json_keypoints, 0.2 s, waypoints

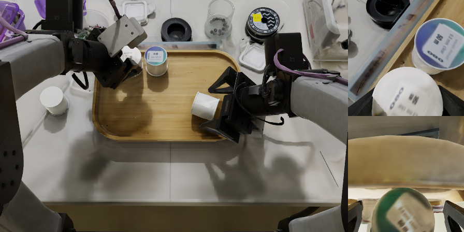R 274 -69 55, 17 69 -71, -97 24 0, 80. L 380 99 64, 37 -53 -76, -82 -57 0, 52. Camera -2 2 704, 37 0 -93, 0 -100 0
{"right": {"points": [254.0, -151.4, 139.3, 322.7, -80.9, 54.5, 225.9, -57.0, 54.6]}, "left": {"points": [335.4, 162.8, 155.2, 350.6, 78.4, 63.8, 409.8, 119.9, 64.0]}}

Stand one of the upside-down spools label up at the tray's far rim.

{"right": {"points": [254.1, -151.6, 139.2, 320.8, -80.4, 54.5, 227.8, -57.6, 54.6]}, "left": {"points": [335.4, 162.8, 155.3, 354.6, 81.2, 63.8, 405.9, 117.2, 64.0]}}
